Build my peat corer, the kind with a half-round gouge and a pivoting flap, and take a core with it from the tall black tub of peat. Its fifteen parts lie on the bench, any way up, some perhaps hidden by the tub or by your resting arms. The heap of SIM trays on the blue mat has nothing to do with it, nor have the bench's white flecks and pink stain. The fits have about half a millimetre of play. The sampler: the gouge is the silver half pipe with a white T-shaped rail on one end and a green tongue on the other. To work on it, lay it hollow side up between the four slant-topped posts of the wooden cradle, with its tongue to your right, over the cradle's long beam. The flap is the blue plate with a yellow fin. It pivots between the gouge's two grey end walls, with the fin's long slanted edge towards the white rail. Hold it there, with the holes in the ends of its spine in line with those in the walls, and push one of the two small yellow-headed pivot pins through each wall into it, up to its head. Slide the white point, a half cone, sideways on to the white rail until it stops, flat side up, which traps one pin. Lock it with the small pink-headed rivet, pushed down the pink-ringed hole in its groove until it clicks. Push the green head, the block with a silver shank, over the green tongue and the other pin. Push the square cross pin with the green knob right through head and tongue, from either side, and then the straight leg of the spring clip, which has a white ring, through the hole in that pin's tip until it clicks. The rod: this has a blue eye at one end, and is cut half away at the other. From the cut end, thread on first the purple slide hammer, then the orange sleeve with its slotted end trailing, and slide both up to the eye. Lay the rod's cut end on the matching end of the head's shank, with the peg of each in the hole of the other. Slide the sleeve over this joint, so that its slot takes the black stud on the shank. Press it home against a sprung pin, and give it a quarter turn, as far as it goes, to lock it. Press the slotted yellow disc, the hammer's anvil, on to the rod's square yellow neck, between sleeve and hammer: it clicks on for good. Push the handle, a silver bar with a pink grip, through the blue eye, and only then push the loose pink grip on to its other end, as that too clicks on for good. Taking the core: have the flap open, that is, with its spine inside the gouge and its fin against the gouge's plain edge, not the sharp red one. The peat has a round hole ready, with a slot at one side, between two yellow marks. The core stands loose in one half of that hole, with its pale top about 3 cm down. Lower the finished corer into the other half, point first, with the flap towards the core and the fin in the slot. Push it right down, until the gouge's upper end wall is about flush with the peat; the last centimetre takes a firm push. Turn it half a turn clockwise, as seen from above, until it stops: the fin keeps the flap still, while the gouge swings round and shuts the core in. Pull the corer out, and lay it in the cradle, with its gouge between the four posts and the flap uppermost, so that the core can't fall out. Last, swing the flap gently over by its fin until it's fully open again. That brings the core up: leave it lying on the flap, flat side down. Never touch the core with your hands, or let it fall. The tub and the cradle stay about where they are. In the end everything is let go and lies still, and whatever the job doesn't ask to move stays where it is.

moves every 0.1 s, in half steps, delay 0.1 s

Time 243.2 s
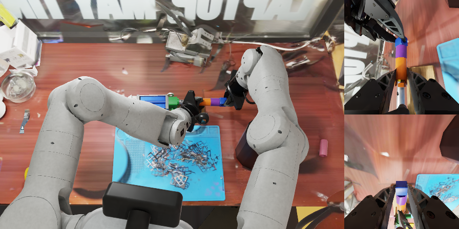C565 R552763388472596499500499400026e563668316 L534761389549557566500576435026e450662338

L500500500484500500490
L500502498468498501490
L500500500500500500490
L500500500500500500490
L499504496490500502490
L498498500494500499490
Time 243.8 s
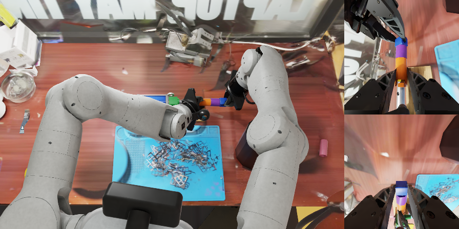C565 R552763388472596499500499400026e563668316 L534761389548565559499568426026e450660339

hold
hold
L498500498484500500490
L498502498468500501490
L498502500462498500490
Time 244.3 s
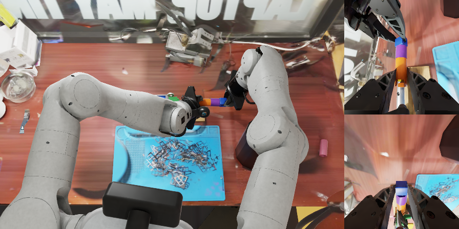C565 R552763387472596499501499400026e563668316 L534761388548571551499558419026e449659339

L496502501462498500490
L496502501462498500490
L496502501462496500490
L496502501462496500490
L496502503462498500490
